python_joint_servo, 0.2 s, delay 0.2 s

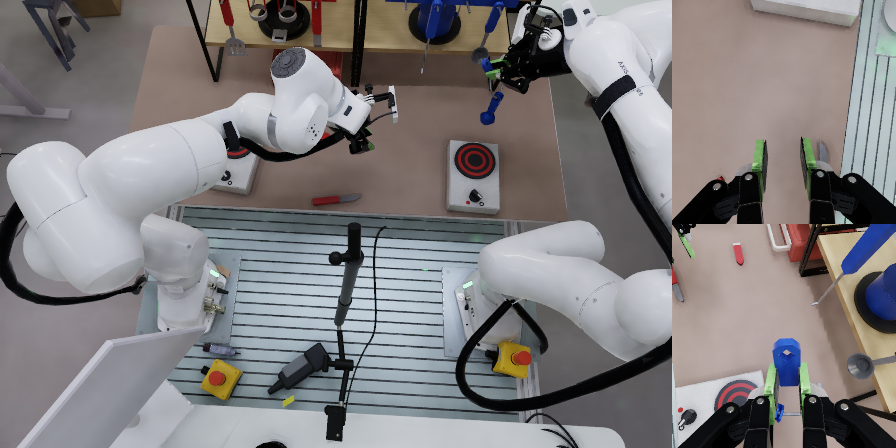R joints 19 -48 -20 -147 27 122 -89, 397 -316 304, 31 64 -70, 95 -24 20, 21. L joints -14 -23 -40 -142 -44 143 57, 283 -48 177, 10 -47 -88, -99 -17 -3, 34. Camera -303 9 1130, 36 1 -93, 4 -100 1
right.servo_j([0.324, -0.830, -0.355, -2.574, 0.466, 2.132, -1.547])
right.gripper.move(0.021)
left.servo_j([-0.246, -0.400, -0.690, -2.471, -0.764, 2.500, 0.998])
left.gripper.move(0.034)

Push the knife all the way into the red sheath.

right.servo_j([0.179, -0.790, -0.125, -2.552, 0.442, 2.216, -1.105])
right.gripper.move(0.000)
left.servo_j([-0.396, -0.594, -0.594, -2.754, -0.926, 2.510, 1.131])
left.gripper.move(0.033)
